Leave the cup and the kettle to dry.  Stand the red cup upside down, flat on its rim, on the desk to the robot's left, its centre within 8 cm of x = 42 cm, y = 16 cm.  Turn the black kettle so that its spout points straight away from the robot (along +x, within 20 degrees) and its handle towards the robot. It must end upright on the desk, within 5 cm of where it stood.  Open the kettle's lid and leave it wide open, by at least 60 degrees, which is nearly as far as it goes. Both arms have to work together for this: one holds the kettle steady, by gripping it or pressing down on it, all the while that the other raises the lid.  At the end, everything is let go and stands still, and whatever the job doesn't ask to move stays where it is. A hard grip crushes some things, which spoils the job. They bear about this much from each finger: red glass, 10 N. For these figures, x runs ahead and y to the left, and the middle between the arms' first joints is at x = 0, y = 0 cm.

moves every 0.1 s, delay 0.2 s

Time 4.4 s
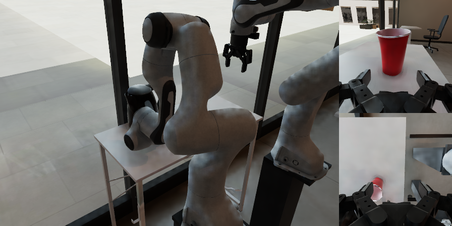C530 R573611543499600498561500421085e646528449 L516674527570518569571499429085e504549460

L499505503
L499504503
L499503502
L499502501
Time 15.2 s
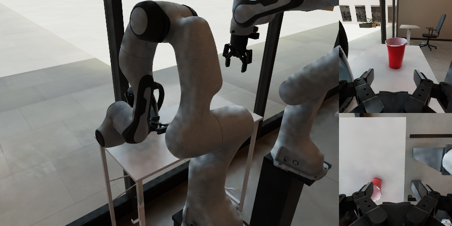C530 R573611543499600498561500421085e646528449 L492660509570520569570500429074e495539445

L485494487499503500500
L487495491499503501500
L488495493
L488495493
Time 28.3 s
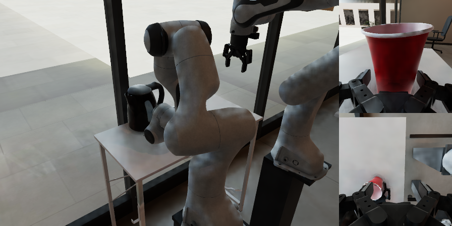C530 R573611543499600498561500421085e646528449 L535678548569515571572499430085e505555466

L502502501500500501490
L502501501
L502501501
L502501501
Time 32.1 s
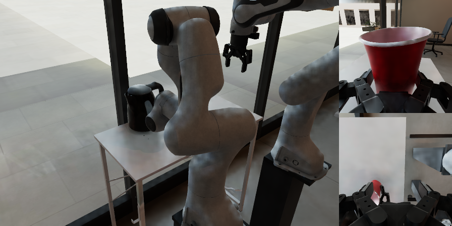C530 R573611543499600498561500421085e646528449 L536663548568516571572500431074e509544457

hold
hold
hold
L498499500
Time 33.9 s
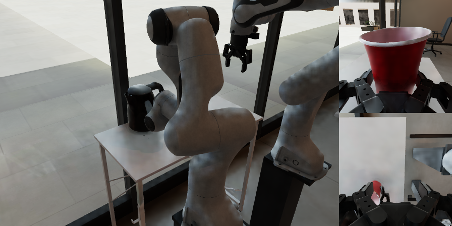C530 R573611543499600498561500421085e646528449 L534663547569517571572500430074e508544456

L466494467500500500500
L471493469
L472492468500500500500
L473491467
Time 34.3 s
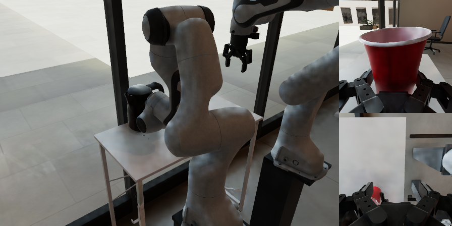C530 R573611543499600498561500421085e646528449 L525663541569518570571500429074e504543454

L476491470
L473491468500500499500
L471491466
L474492469
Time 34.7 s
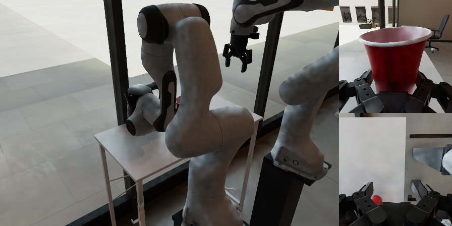C530 R573611543499600498561500421085e646528449 L516662533570519569570500429074e501541450

L472491468500500499500
L472491468
L475491471
L473491470501500499500
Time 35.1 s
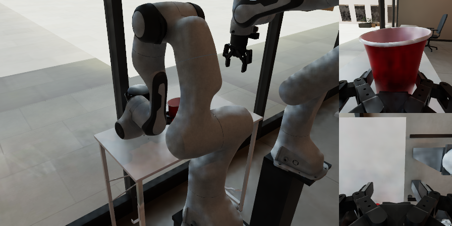C530 R573611543499600498561500421085e646528449 L507661524571520568569500428074e497539446

L472491469
L476491472501500499500
L473491471500500499500
L472491470
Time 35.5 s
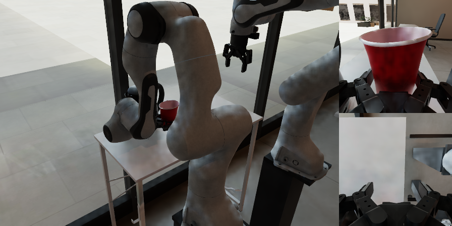C530 R573611543499600498561500421085e646528449 L497660515571521567569500427074e494538443

L477491475
L477491478501500500500
L478492480
L482493484
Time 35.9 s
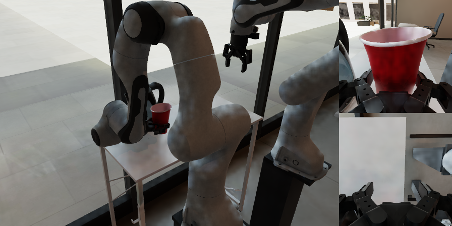C530 R573611543499600498561500421085e646528449 L489659507571522567569499427074e491538439

L485493489
L491494494494499492500
L496495498486497484500
L499496501472492472500
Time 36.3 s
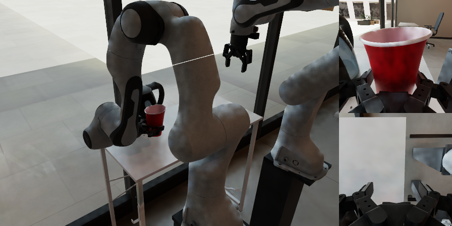C530 R573611543499600498561500421085e646528449 L484658502571523567569497428074e490537437

L500497502462489462500
L500497501455487456500
L500497501453486454500
L500498501452486453500
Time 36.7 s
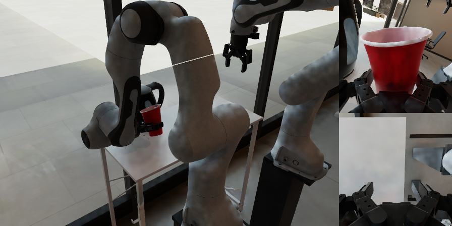C530 R573611543499600498561500421085e646528449 L484658502571522566567450445074e489537437

L500498501451486453500
L500498501451485452500
L500498501451485452500
L501498501451485452500
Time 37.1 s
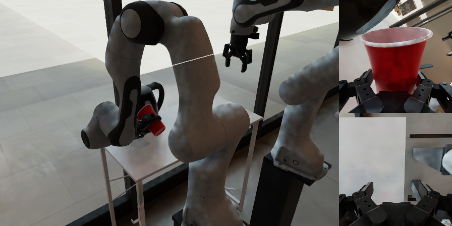C530 R573611543499600498561500421085e646528449 L484657502572522566535406494074e489537437

L501498501451486452500
L501499501451486453500
L501499501451486453500
L502499501451486453500
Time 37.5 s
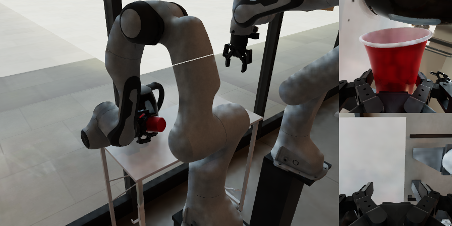C530 R573611543499600498561500421085e646528449 L484657502572522566483413546074e489537437

L502499501450486452500
L502499501458488459500
L502499501466490467500
L503503502480494480500
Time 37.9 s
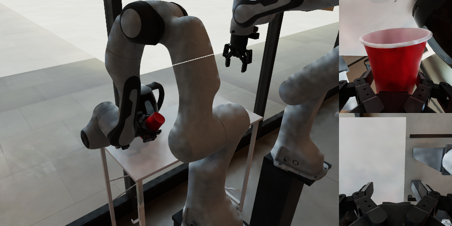C530 R573611543499600498561500421085e646528449 L483657502572521566442465574074e489537437

L504506503490497489500
L505513503496499495500
L506520504499500497500
L505520504
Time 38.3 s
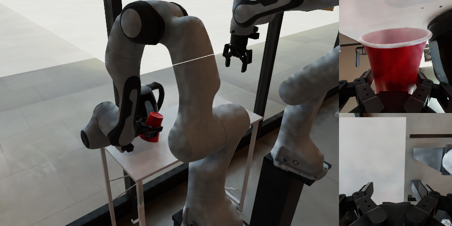C530 R573611543499600498561500421085e646528449 L484657502572521566435488575074e489538438

L502521504
L499520504
L496518504
L494517503503499500500
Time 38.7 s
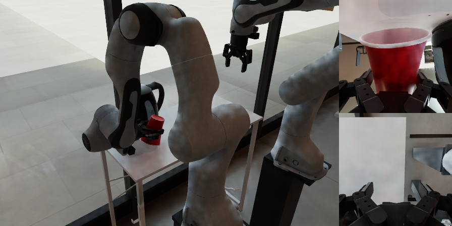C530 R573611543499600498561500421085e646528449 L485661500572522565435491575074e488540439

L494514503503499500500
L493513502504499500500
L492512501504499500500
L492511500504499500500
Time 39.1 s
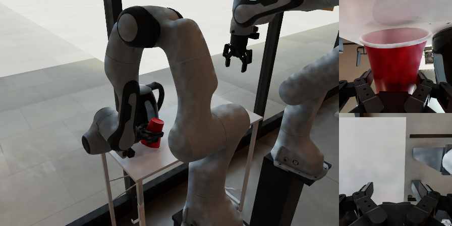C530 R573611543499600498561500421085e646528449 L484664500573523565435492576074e486542441

L492511500504499500500
L494511499504499501500
L495510500504500501500
L497509501504500501500
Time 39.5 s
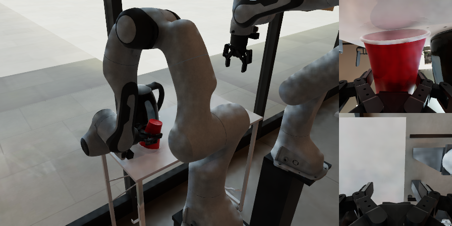C530 R573611543499600498561500421085e646528449 L483665500572522565434492575074e485543442

L497508501503500500500
L497507502503500500500
L498507502503500500500
L498506502503500500500
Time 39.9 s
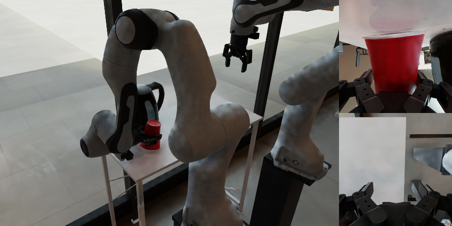C530 R573611543499600498561500421085e646528449 L482666499572522565435491575074e485544442

L498505502
L499503503
L499501503
L500499503
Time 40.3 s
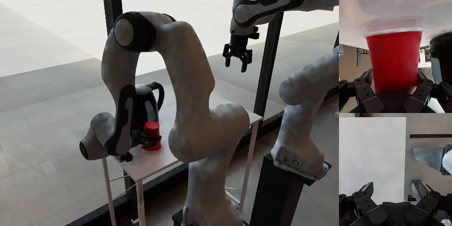C530 R573611543499600498561500421085e646528449 L482668499573520565435490575074e483546444

L501498502
L501498501
L501498501
L501498500
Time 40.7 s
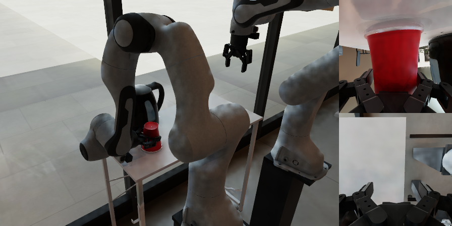C530 R573611543499600498561500421085e646528449 L482668500572520566435489575074e483546444

L501498499
L500498499
L500498499
L501498499
L501498500
L501498500
L501498500
L501498500
L501498500
L501498499
L501498499
L502499499
hold
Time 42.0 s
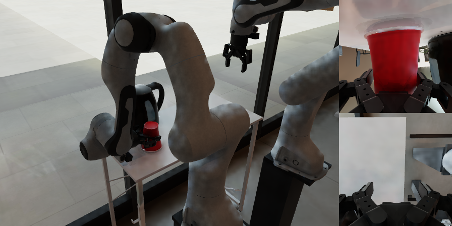C530 R573611543499600498561500421085e646528449 L482668500572520566435489575074e484546444

hold
hold
hold
hold
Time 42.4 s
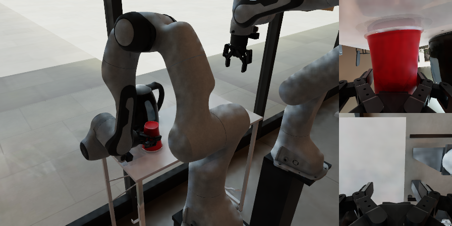C530 R573611543499600498561500421085e646528449 L482667500572520566435489575074e484546444

hold
L499501500500500500511
L499501500500500500511
L499501500500500500510
hold
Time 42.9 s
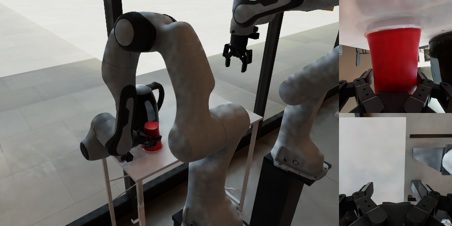C530 R573611543499600498561500421085e646528449 L482667500572520566435489575085e484546444

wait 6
L496499498
L493497495
L486493488
L479489481
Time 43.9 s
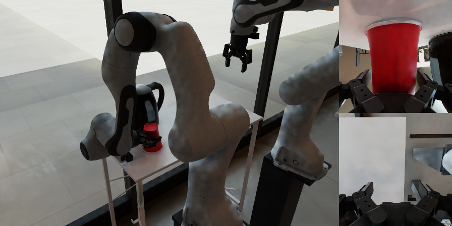C530 R573611543499600498561500421085e646528449 L482668500572520566434489575085e483546443

L473482474
L470477470
L477479477
L477473477
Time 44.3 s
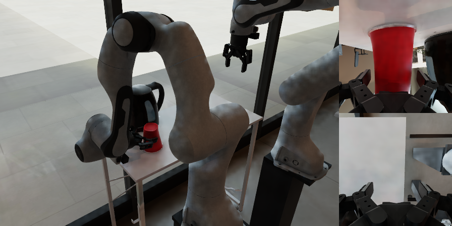C530 R573611543499600498561500421085e646528449 L475665494571521568433489573085e482544441

L478467476499503499500
L480467477499503499500
L482468479499503499500
L489477485
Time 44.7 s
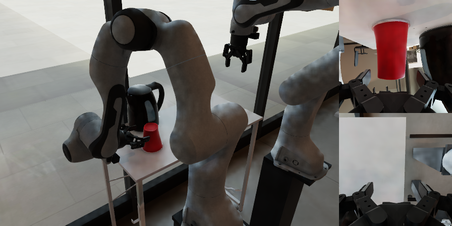C530 R573611543499600498561500421085e646528449 L468658488570521568433488573085e482542436

L496486490500503499500
L501494494500503498500
L503497495499504498500
L503498495499504498500
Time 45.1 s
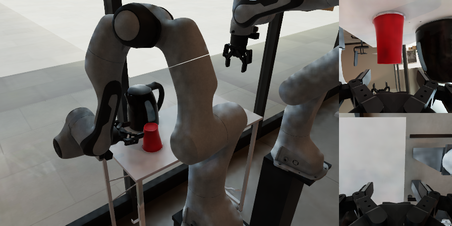C530 R573611543499600498561500421085e646528449 L465653486570521569432488573085e483539432

L503498495499504498500
L501499496499503499500
L499499498
L498500499
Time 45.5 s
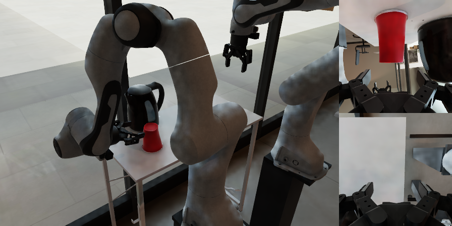C530 R573611543499600498561500421085e646528449 L466653485572520567434489574085e483539432

hold
hold
L500502500
L501502500
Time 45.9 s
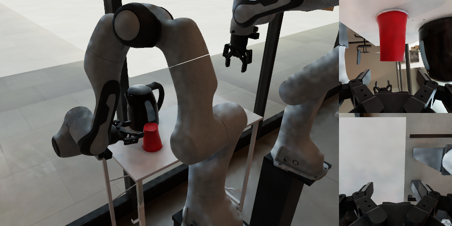C530 R573611543499600498561500421085e646528449 L465652485572521566434489575085e483539432

L501502500
L501502500
L501502500
L501502500
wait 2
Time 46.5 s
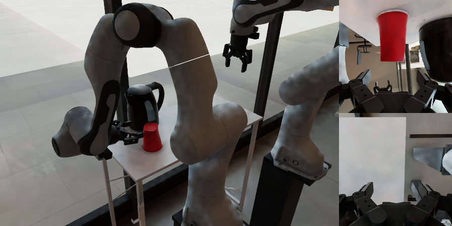C530 R573611543499600498561500421085e646528449 L465652484572521566435490575085e483539432

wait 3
R500500500500490500500 L499500501509502508500
R500500500500480500500 L499500501518504515500
R500500500501462501500 L499500501533509529500
R500500500501448501500 L500500500544512540500
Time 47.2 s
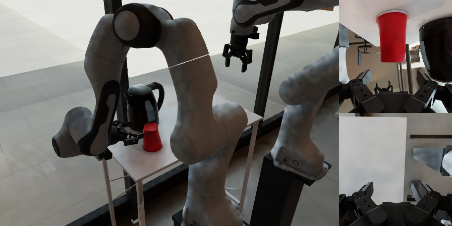C530 R573611542499600498566500425085e647528450 L465653484572521566437481575085e483539432

R501500501501439501500 L500500500551514546500
R500500500502436501500 L499500500554515549500
R500499500502435501500 L498500499554515549500
R500498500502454500500 L498500499539511537500
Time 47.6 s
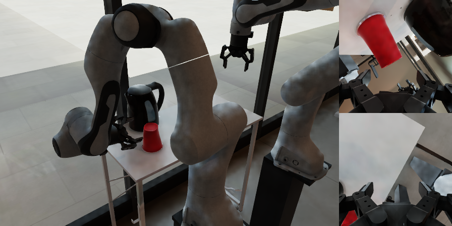C530 R573611542498600498596501473085e651528454 L466653485573520566467427559085e482539432

R501497500502453501500 L497500499540511538500
R501496501502448501500 L498500500544512542500
R502495501502440501500 L498500500551514548500
R502494500502436502500 L498500500554514551500
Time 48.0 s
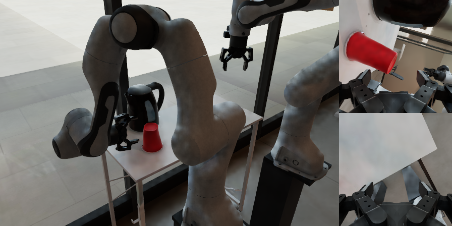C530 R573613542499600498596502526085e656528459 L466653484573520566508402521085e481539430

R502493500502434502500 L498499499554514551500
R501493499502454502500 L498498499540510538500
R501493499502464501500 L498498499532508531500
R502493500502469501500 L498497499527507528500
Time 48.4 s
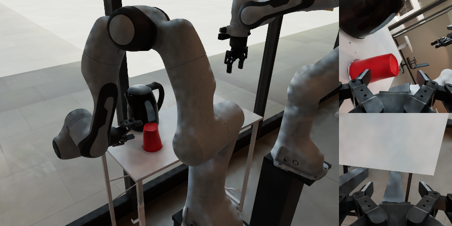C530 R573613543499600497562503578085e661530464 L466654485573519566551421467085e480539429

R494494502502474501500 L495494503519505522500
R487495504501481502500 L492490506510504516500
R473496507501484503500 L484483511504502514500
R461497511501484504500 L479477516501502514500
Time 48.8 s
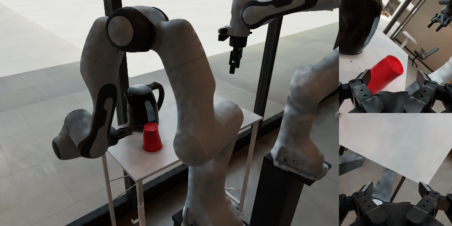C530 R572612542498600497540503592085e664530468 L465654485572520566563442449085e480539428

R456499514501485503500 L478474517499502514500
R451501516501485502500 L475471519498502515500
R448503517500485502500 L474470522496501515500
R444504517499484503500 L472469524496501515500
